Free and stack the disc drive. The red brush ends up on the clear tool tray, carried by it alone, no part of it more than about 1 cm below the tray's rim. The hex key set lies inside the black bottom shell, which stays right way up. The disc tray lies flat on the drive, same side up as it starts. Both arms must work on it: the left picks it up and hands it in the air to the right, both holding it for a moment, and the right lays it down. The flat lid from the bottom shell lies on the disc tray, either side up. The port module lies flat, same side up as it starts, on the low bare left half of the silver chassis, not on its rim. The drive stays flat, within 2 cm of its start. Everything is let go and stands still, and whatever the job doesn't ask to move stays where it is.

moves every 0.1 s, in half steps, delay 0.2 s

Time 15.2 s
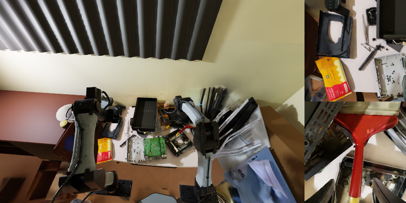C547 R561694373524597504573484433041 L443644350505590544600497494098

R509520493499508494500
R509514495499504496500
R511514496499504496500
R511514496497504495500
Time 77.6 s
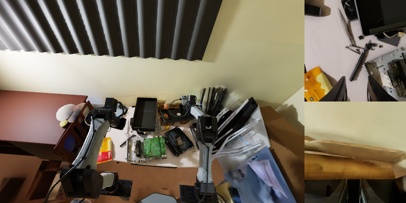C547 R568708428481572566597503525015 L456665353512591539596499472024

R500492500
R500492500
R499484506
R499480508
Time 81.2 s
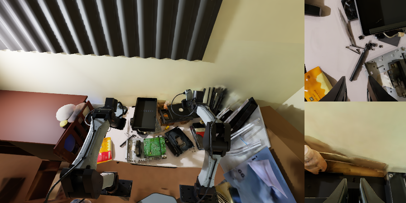C547 R563676411472559576594502534015 L456665353512591539596499472024

R452496358504466503500
R457512375504468503500
R464530390506472503500
R475542423504478503500
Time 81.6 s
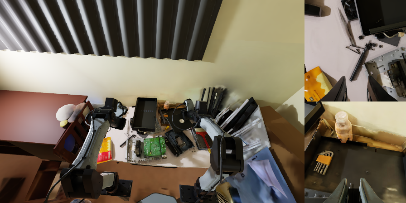C547 R558676390463559572590503544015 L456665353512591539596499472024

R481546444500484502500
R487532469500488502500
R491522480500490502500
R497530491496496501500
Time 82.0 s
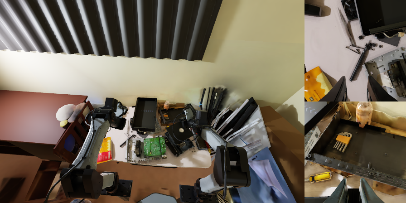C547 R555684376456558569585503552015 L456665353512591539596499472024

R507546497488502500500
R506544499488502500500
R506540499490502500500
R504528499492502501500
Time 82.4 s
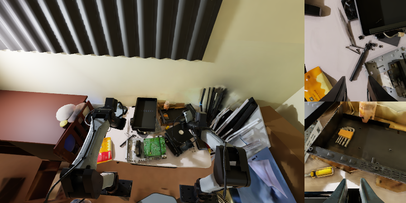C547 R554686376456559568585503552015 L456665353512591539596499472024

R504524499494502501500
R504524499494500501500
R502524498494500501500
R502522498494500501500
R502524498494500501500
R502524498494500501500
R502524498494500501500
R503524496494500501500
R503524496494500501500
R503520496494500501500
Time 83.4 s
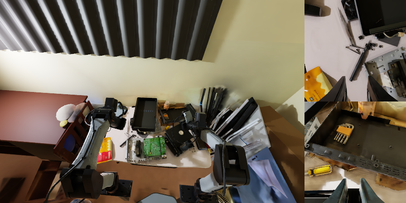C547 R555687376457559568585503552015 L456665353512591539596499472024

R504516501
R504514501
R502514500
R502512500
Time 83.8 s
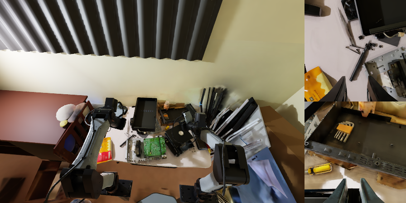C547 R555688376457560567585504552015 L456665353512591539596499472024

R502512500
R504512501
R504512501
R502510500
R500506500
R500506500
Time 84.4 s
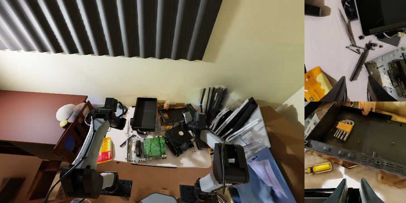C547 R555689376456560567585504552015 L456665353512591539596500472024

R502506500
R502506500
R502506500
R502506500
R502506500
R500506500
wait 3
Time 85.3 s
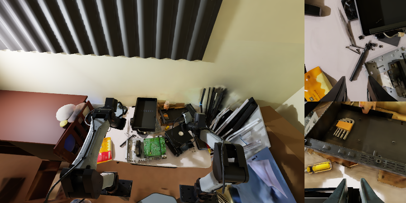C547 R555690376456561566585505552015 L456665353512591539596500472024

hold
R506516501
R512534502
R510544500500500502500
R507550493497500504500
R497542491
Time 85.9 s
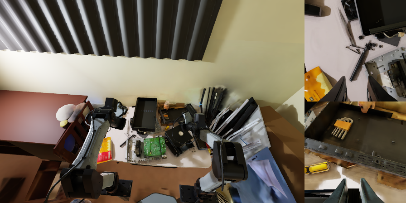C547 R555693377456561567585505552015 L456665353512591539596500472024

R495534493498500500500
R495520493
R497510495
R500506498
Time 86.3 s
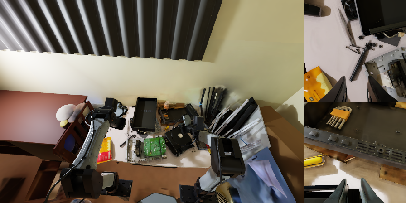C547 R555699376456561566585506552015 L456665353512591539596500472024

R500504498
R500506498
R500506498
R500506498
R500506498
R500504498
R501504496
R500504498
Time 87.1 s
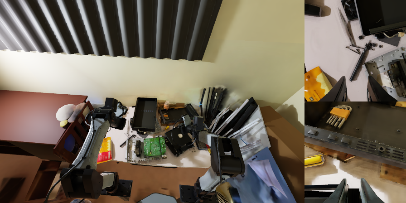C547 R556699376456561566585505552015 L456665353512591539596500472024

hold
hold
R500502498500500500519
R500502498500500500519
R498502498500500500510
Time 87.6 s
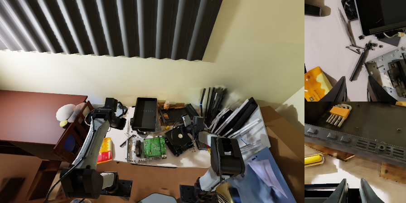C547 R556700376456561566585505552024 L456665353512591539596500472024

hold
R506444503508498499500
R511386508518496501500
R520344491522496502500
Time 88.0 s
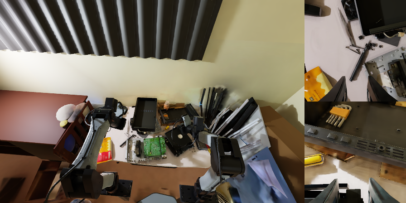C547 R556700375456562565585506552033 L456665353512591539596500472024

R529314483526496501500
R535338461520496500500
R535364453519494497500
R527396460517494497500
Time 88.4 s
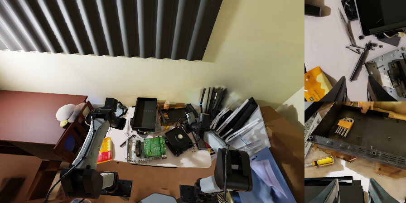C547 R559680369456560567586506551033 L456665353512591539596500472024

R519412471517494497500
R511430484514494498500
R510440488514494498500
R505486495504498499500
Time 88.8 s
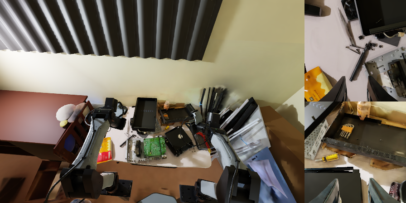C547 R563671363456559568585505552033 L456665353512591539596500472024

R500526498494500499500
R498526498492500499500
R501524496492500499500
R501508496
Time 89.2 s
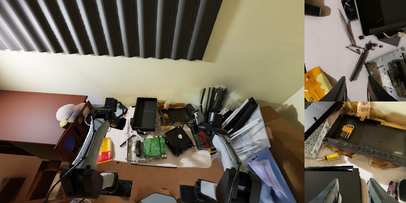C547 R564672362456560567585506552033 L456665353512591539596500472024

R501504496
R501504496
R501504496
R501504496
R501504496
R501504496
R498504498
R500502498
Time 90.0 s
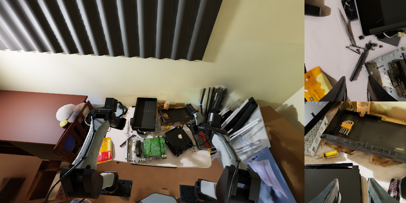C547 R564673362456561566585506552033 L456665353512591539596500472024

hold
hold
hold
hold
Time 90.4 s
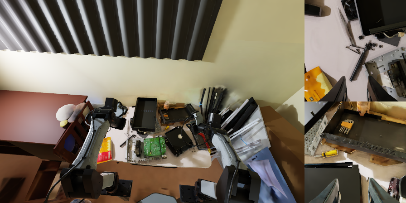C547 R564673362456561566585505552033 L456665353512591539596500472024

hold
hold
hold
hold
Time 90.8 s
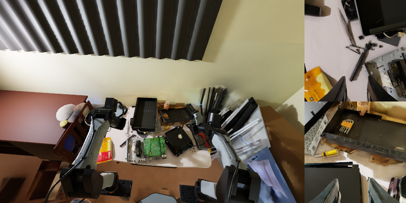C547 R564673362456561566585506552033 L456665353512591539596500472024

hold
hold
hold
hold
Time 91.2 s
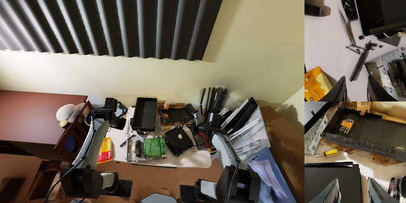C547 R564673362456561566585506552033 L456665353512591539596500472024

done
